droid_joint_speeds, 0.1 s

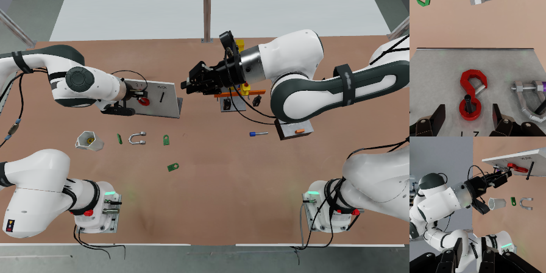R joints -40 39 107 -133 -1 178 48, 289 75 456, -3 90 -43, 4 -43 -90, 30. L joints -97 -58 70 -154 86 121 104, 430 332 207, 44 -7 -89, 12 99 -2, 67. Camera -53 19 935, 36 1 -93, -1 -100 -1

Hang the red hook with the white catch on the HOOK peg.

[0.00, 0.00, 0.00, 0.00, 0.00, 0.00, 0.00, 0.65, -0.03, 0.00, 0.13, 0.01, 0.13, 0.10, -0.03, 0.24]
